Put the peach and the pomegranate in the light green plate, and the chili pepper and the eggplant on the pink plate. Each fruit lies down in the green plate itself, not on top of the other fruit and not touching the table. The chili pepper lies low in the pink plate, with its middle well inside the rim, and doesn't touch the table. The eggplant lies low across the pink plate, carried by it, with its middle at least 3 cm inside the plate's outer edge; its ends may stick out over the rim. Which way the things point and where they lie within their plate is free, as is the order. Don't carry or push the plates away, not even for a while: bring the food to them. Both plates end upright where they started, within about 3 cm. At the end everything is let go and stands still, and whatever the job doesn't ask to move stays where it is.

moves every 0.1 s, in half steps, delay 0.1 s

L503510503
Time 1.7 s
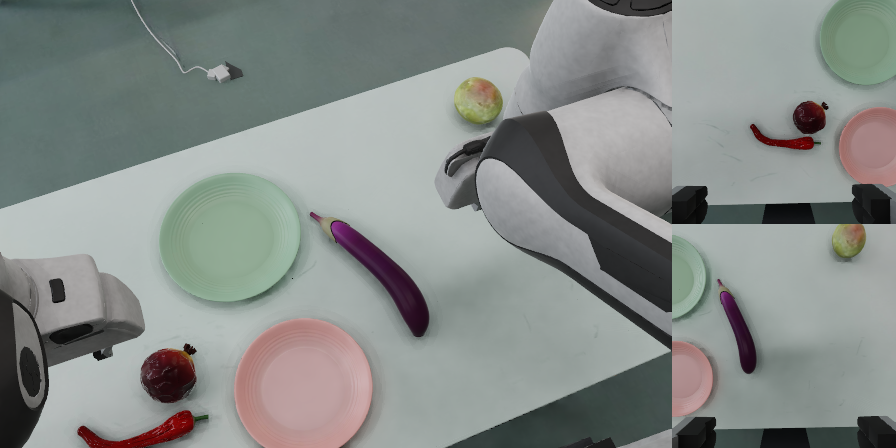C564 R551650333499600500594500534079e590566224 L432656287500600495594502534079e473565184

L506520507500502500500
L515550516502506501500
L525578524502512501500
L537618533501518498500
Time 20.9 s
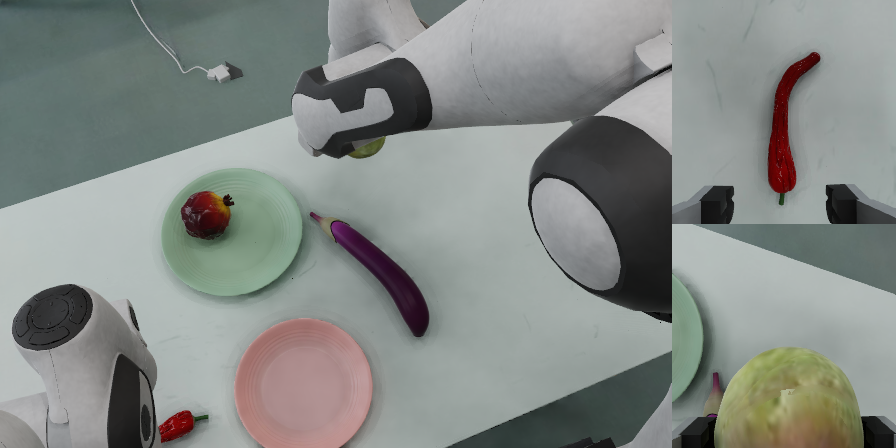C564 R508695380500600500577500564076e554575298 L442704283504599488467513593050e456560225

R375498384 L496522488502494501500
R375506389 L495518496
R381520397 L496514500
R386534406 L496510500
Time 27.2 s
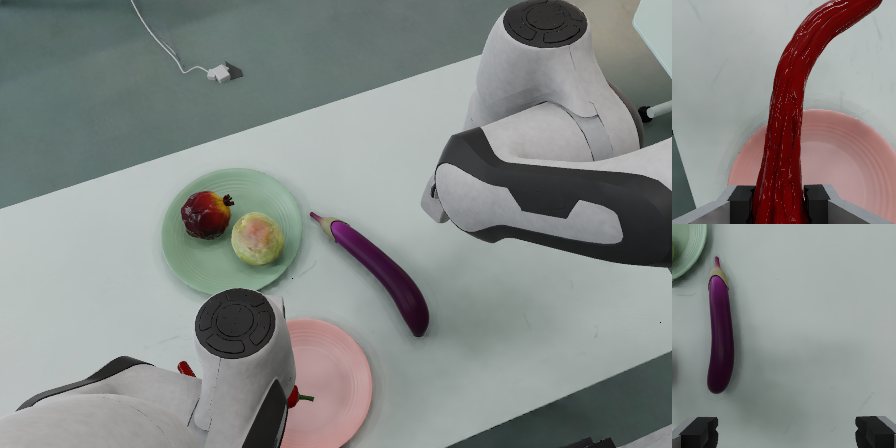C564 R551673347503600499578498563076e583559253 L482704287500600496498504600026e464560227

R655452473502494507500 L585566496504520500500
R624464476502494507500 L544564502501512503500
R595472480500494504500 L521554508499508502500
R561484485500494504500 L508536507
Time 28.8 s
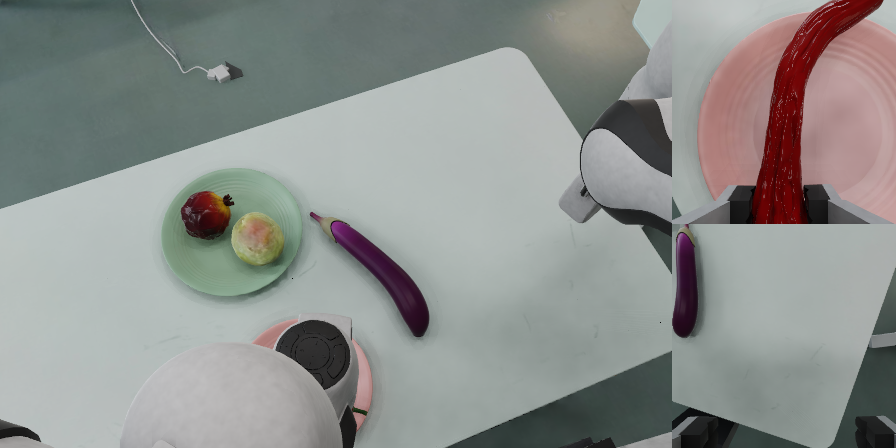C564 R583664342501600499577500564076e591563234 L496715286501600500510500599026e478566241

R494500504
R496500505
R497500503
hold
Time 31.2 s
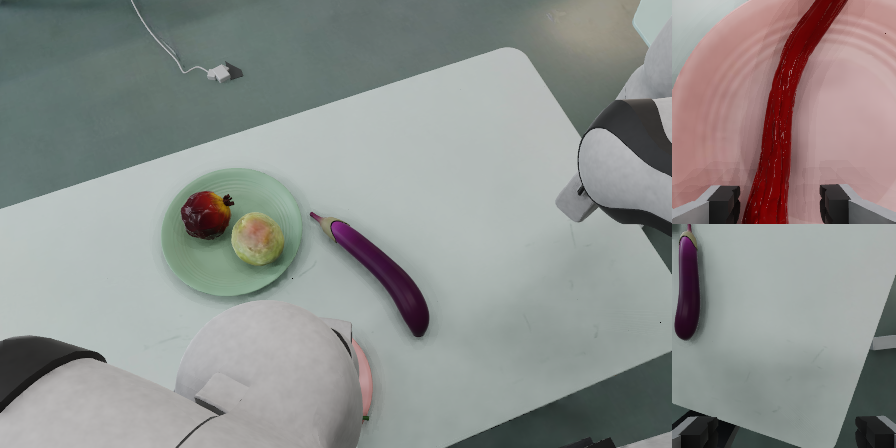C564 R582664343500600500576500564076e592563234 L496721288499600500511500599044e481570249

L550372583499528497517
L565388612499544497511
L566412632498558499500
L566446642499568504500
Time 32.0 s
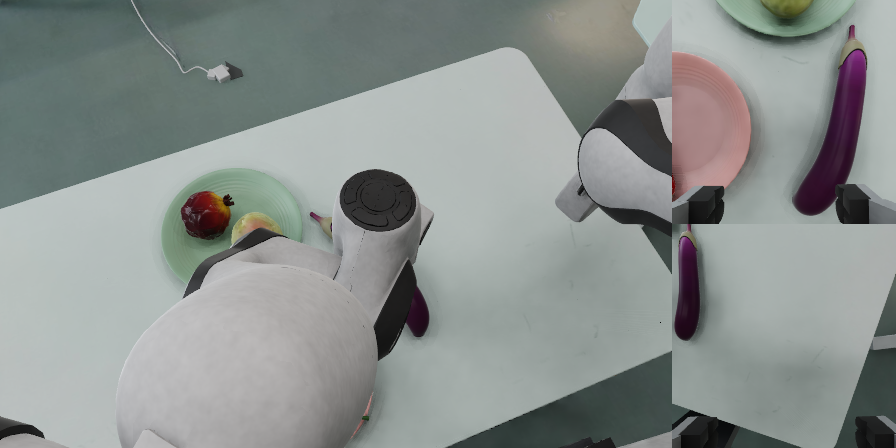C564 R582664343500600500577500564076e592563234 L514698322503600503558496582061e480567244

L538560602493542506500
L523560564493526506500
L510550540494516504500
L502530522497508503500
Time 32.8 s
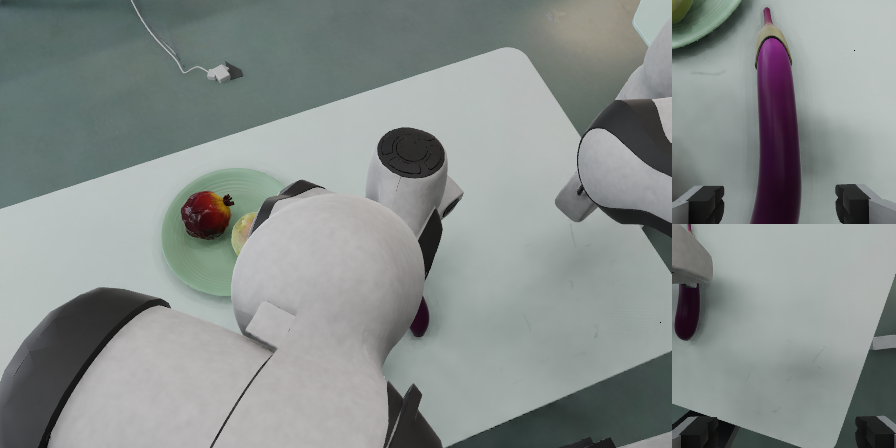C564 R582664343500600500577500564076e592563234 L521709337501600501575499566061e488578259

L494494504
L495496502
L496496500
L496496499
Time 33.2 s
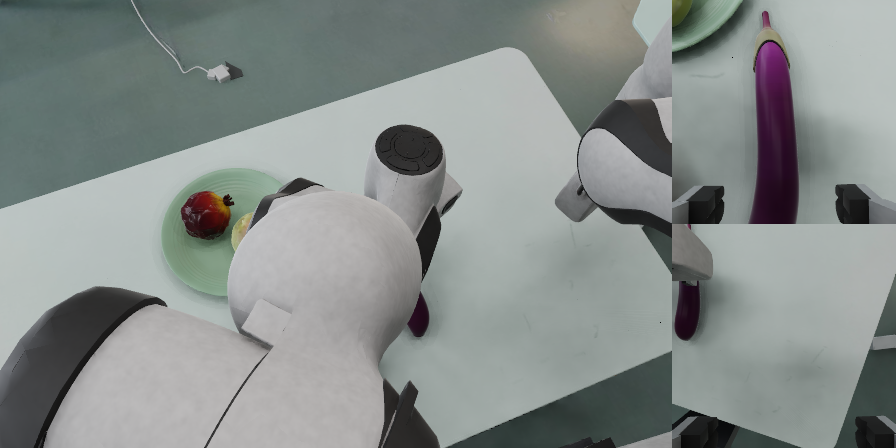C564 R582664343500600500577500564076e592563234 L521708338501600501575499566061e487578259

L498496499
hold
hold
hold
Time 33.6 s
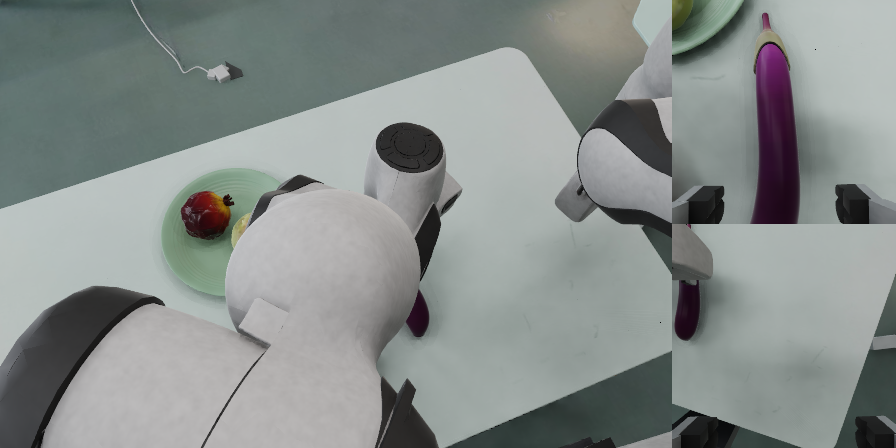C564 R582664343500600500577500564076e592563234 L520708338500600500576500566061e487578259

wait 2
L500518500
L502536505
L502562505
L503584510
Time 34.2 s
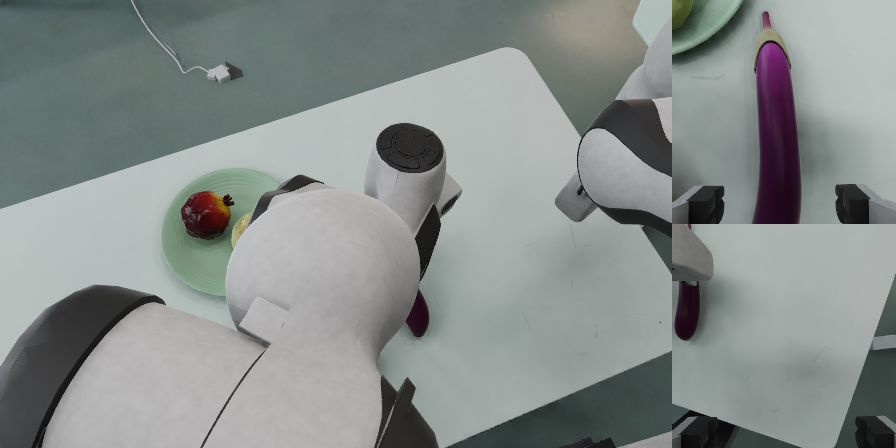C564 R582664343500600500577500564076e592563234 L520709338500600499576500565061e487579260

L504590512
L506588513
L508572514
L508558514
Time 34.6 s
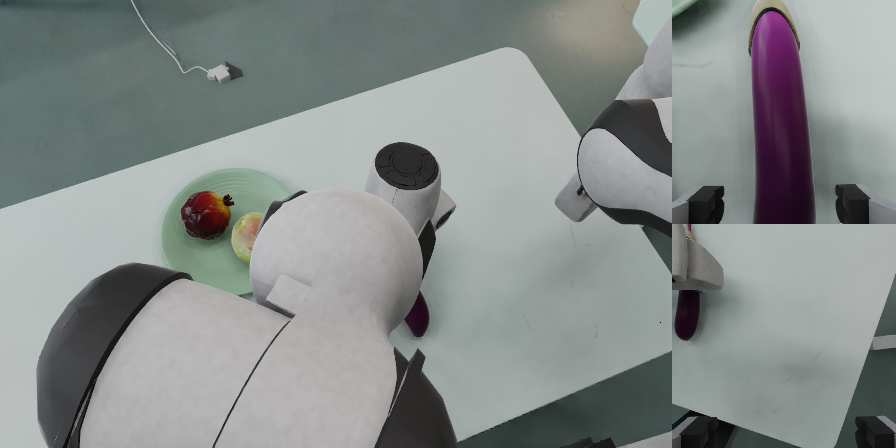C564 R582664343500600500577500564076e592563234 L520720337499600498576502565061e490584265

L507540515
L505528515
L506520513
L505516510
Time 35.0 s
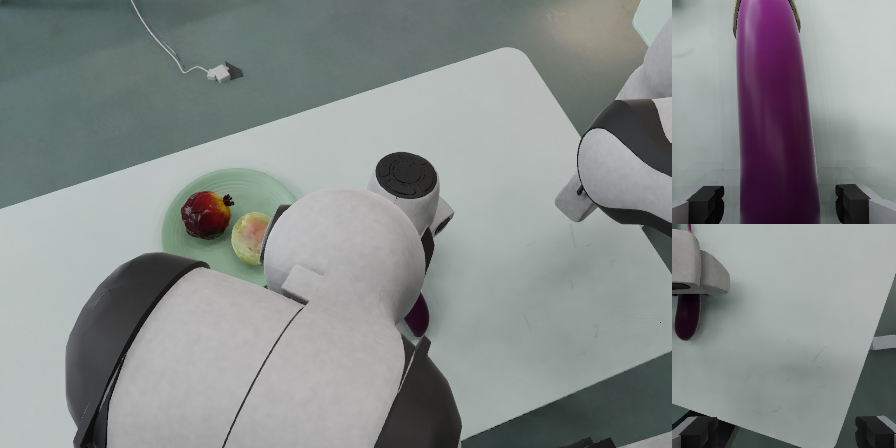C564 R582664343500600500577500564076e592563234 L520724338499600498576502565061e491587267

L505516510503498497494
L503516508503498497494
L503516508503498497487
L502516505503498499487
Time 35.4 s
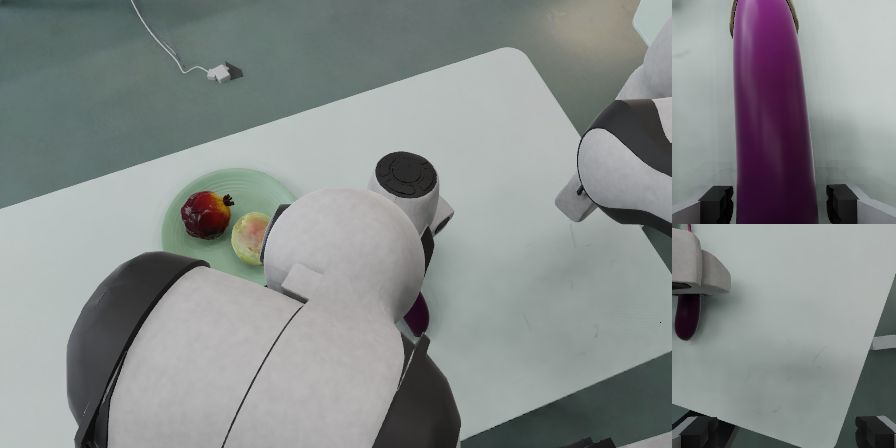C564 R582664343500600500577500564076e592563234 L520725338499600498576502565050e491588268

L502514505503498499487
L501514503503498499487
L500498500503498499494
L499484497503498499494
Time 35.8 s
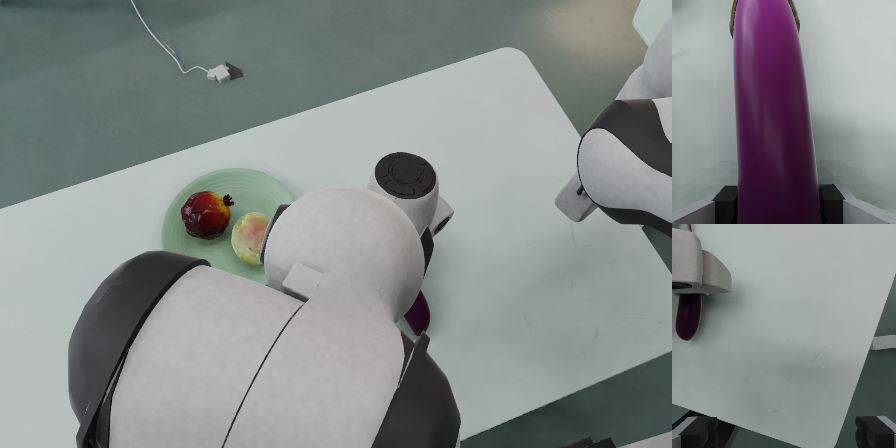C564 R582664343500600500577500564076e592563234 L520725338499600499576502565039e491588268

L498452495503498499494
L497418492503498499504
L482378470503488499500
L465350444500478500500
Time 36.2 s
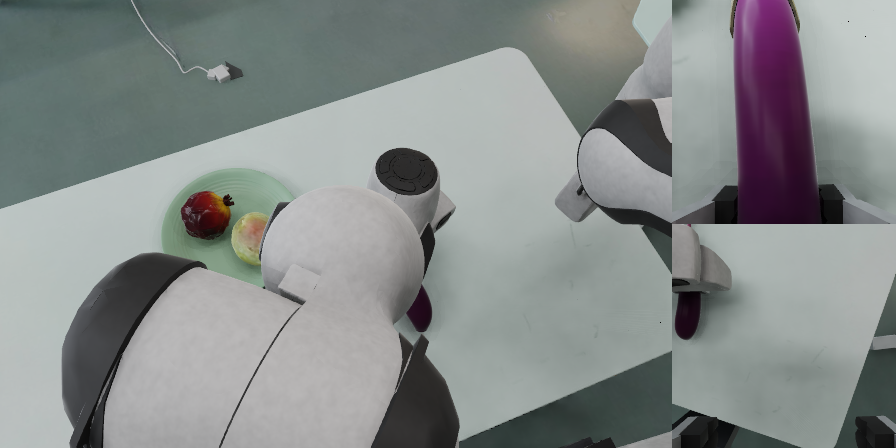C564 R582664343500600500577500564076e592563234 L521721339500600500575500566039e490586266

L437356401499462502500
L417376368497452501500
L402422339497446501500
L395460324497442501500
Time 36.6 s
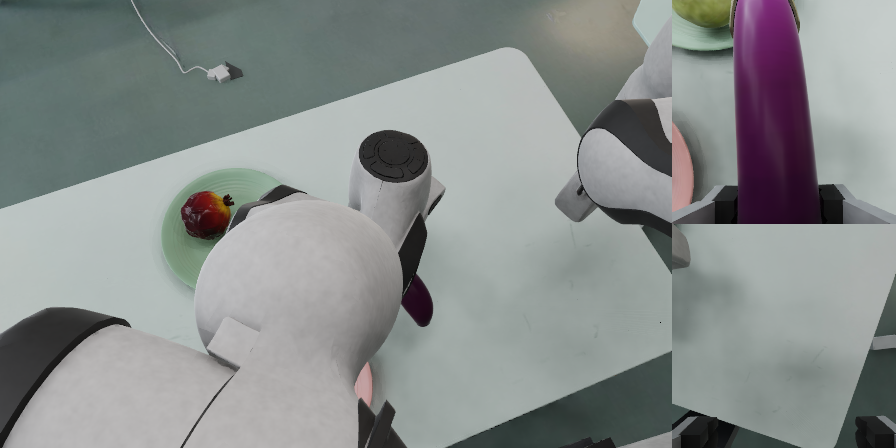C564 R582664343500600500577500564076e592563234 L514704332500600500563499578039e484574254

L402498328499444502500
L410524342502446501500
L434534375503458499500
L452538405503468499500
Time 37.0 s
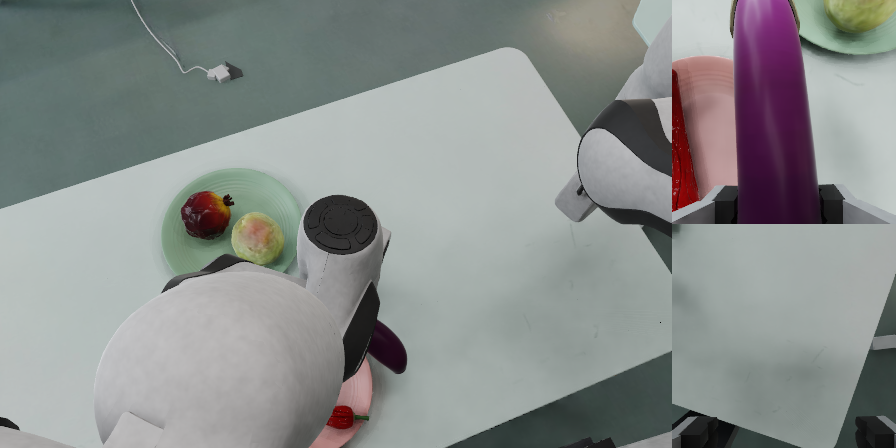C564 R582664343500600500577500564076e592563234 L500705311499600498540502592039e477566243

L474530439503478497500
L486524463503484497500
L495514479503490497500
L499508485503494499500
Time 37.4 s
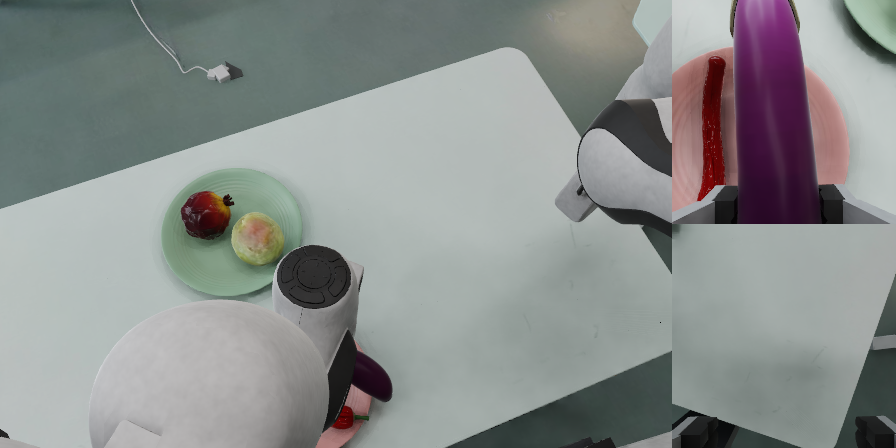C564 R582664343500600500577500564076e592563234 L496710303499600499530501595039e476566243

L500504489
L500502489
L500502489
L500502489
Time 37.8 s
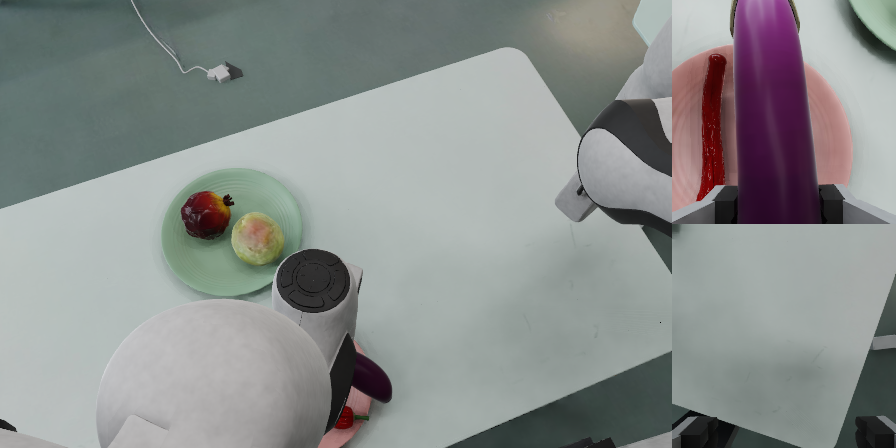C564 R582664343500600500577500564076e592563234 L495711302499600499530501595039e477566243

L500502489
L502500490
L500500494
hold
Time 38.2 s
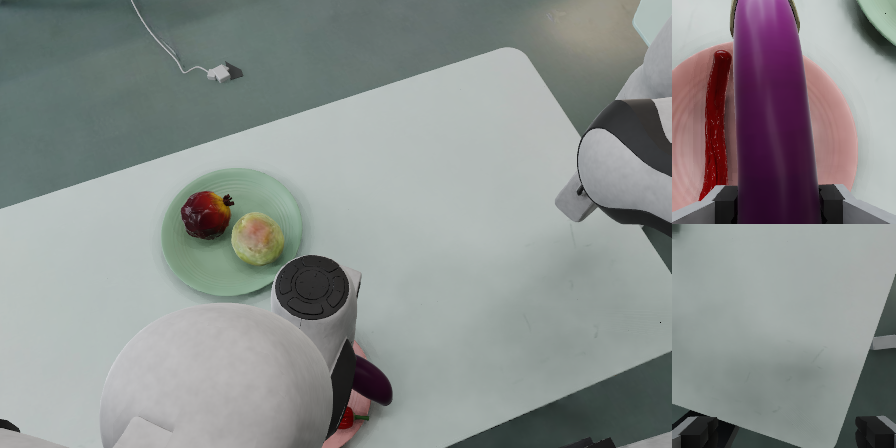C564 R582664343500600500577500564076e592563234 L496711301500600500529500596039e477566243

hold
L497496501
L497496501
hold
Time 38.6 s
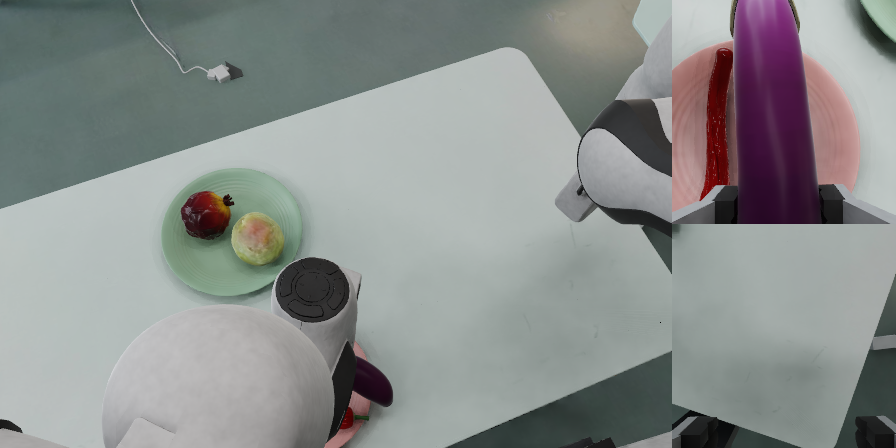C564 R582664343500600500577500564076e592563234 L495711301500600500528500596039e477566243

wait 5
L501510503
L502522505
L502536505
L502548505
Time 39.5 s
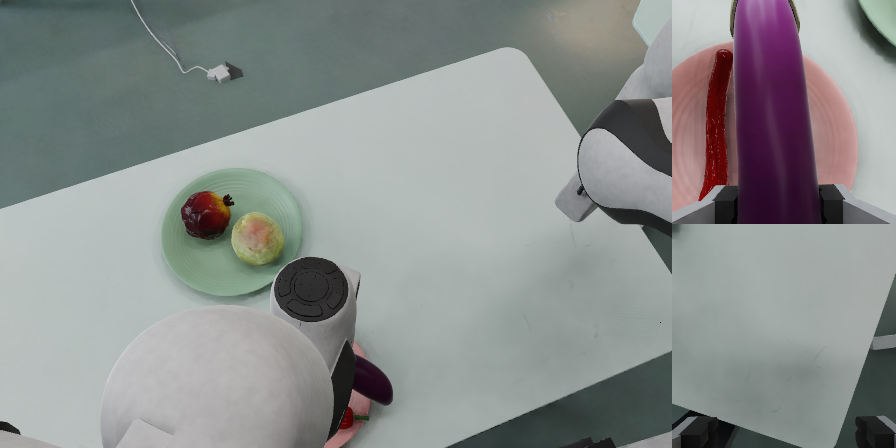C564 R582664343500600500577500564076e592563234 L496711301500600500527500596039e477566243

L500554504
L500554506
L500546511
L501538513
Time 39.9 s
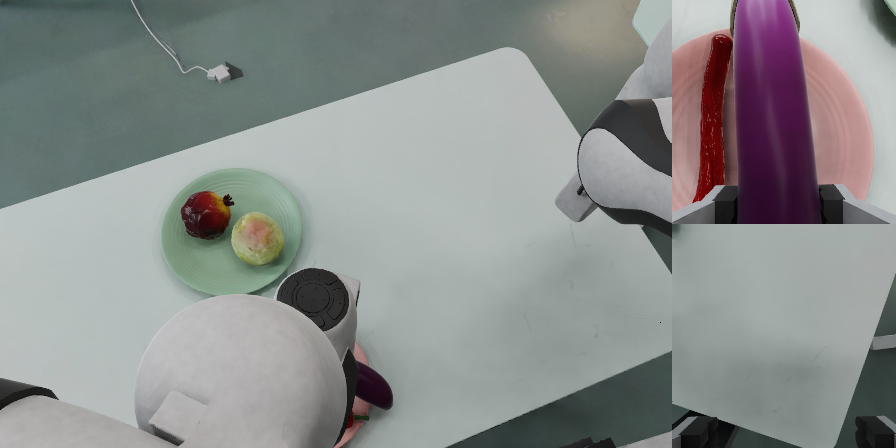C564 R582664343500600500577500564076e592563234 L496716300500600500527500596039e479568247

L503530516498504499518
L503524514498504499518
L501520513498504499514
L502520511
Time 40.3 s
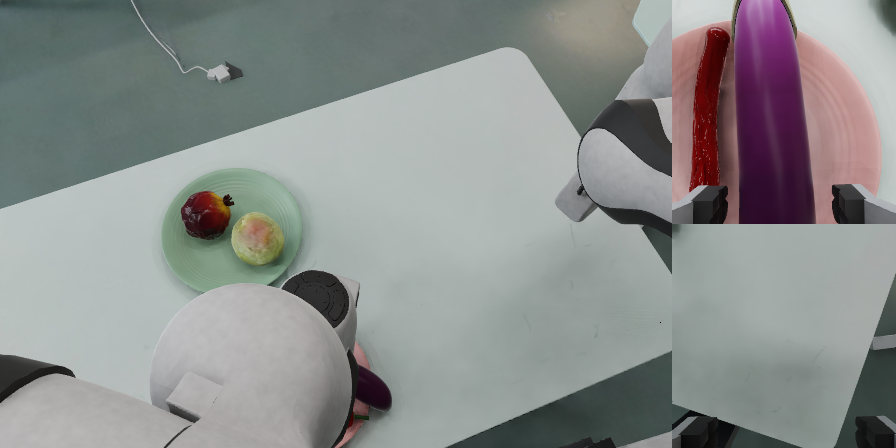C564 R582664343500600500577500564076e592563234 L496718300500600500527500596057e480570249

L500504506
L499488502
L499446497
L497406492
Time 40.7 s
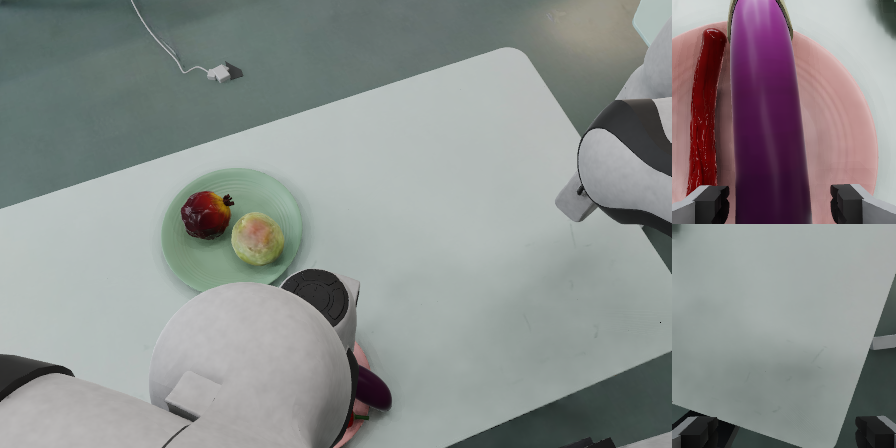C564 R582664343500600500577500564076e592563234 L496717301500600501527499596055e479569247

L489360472498502499523
L485328449498500499523
L480338435498498499513
L477360429
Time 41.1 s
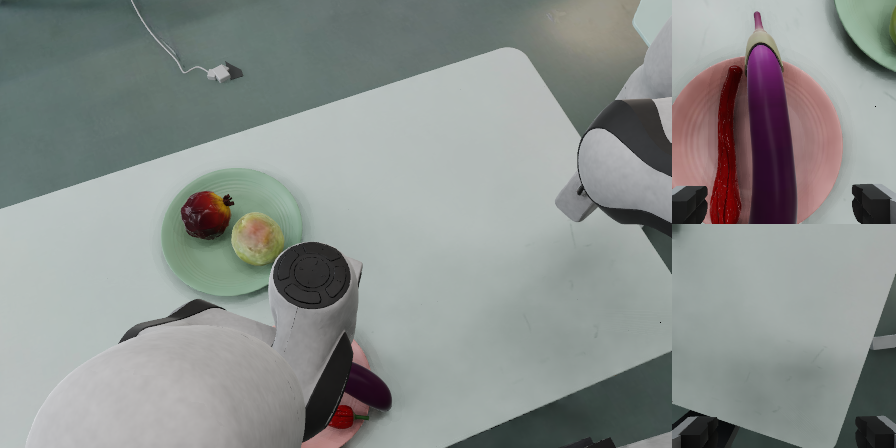C564 R582664343500600500577500564076e592563234 L495701301499600500529500596079e470563233

L478400438
L477434448
L479466464
L481486476
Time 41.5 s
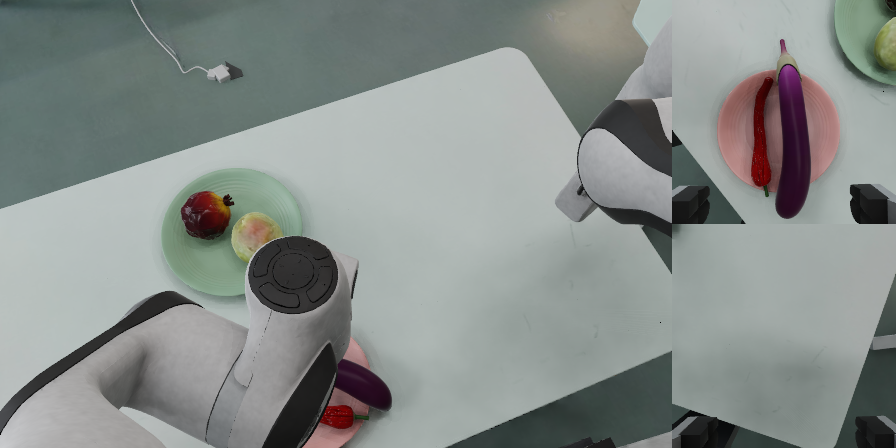C564 R582664343500600500577500564076e592563234 L494685295502600500529499596077e456559214

L485496484
L485500488500498506500
L486500491500498506500
L488500491
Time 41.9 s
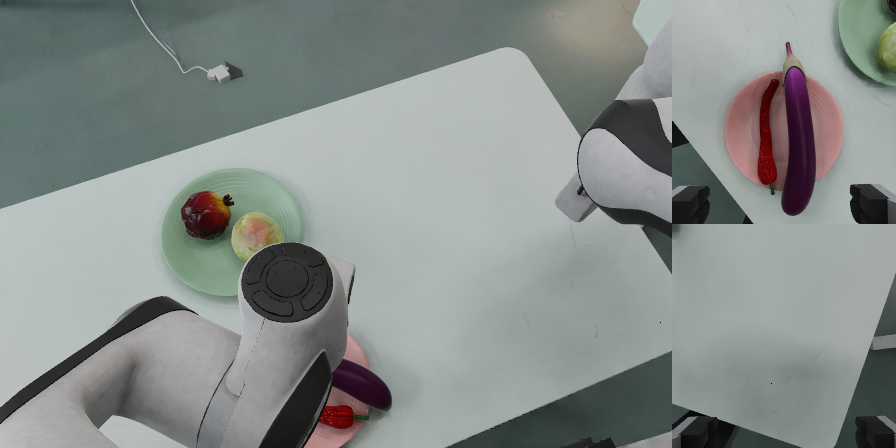C564 R582664343500600500577500564076e592563234 L493684293501600500528500596077e454559211

L493498495
L497498497
hold
hold
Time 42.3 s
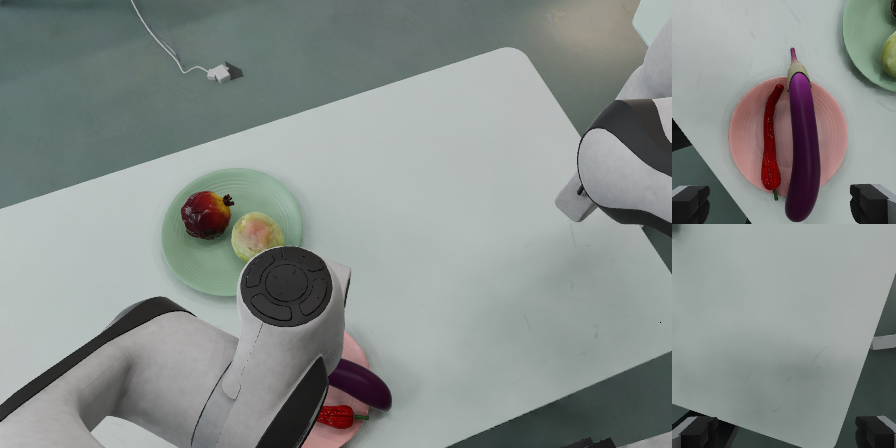C564 R582664343500600500577500564076e592563234 L492684292500600500527500596077e453559210

hold
hold
hold
hold
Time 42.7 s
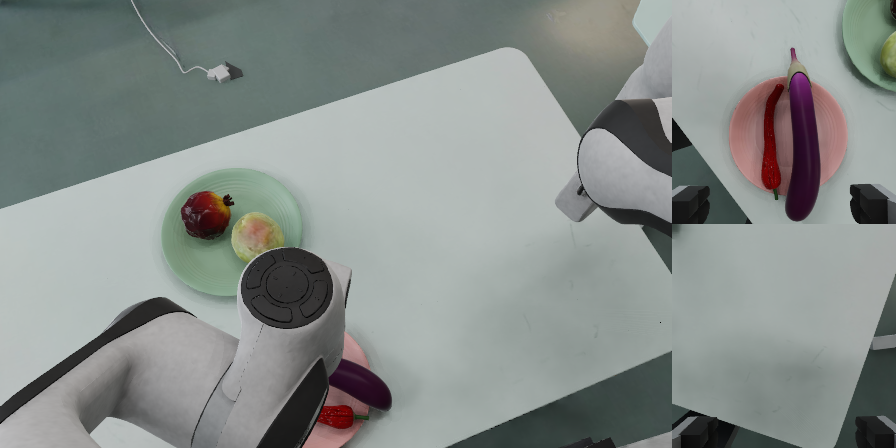C564 R582664343500600500577500564076e592563234 L492684292500600500528500596077e453559209

hold
hold
hold
hold
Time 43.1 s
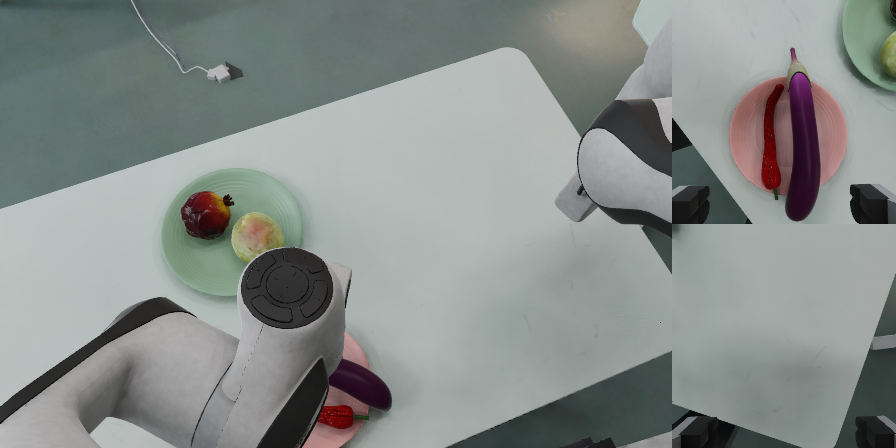C564 R582664343500600500577500564076e592563234 L492684292500600500528500596077e453559209

hold
hold
hold
hold
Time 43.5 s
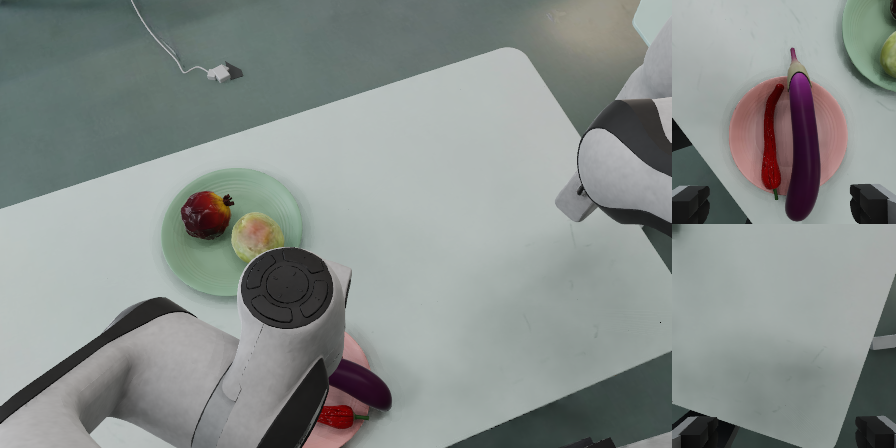C564 R582664343500600500577500564076e592563234 L492684292500600500528500596077e453559209

done
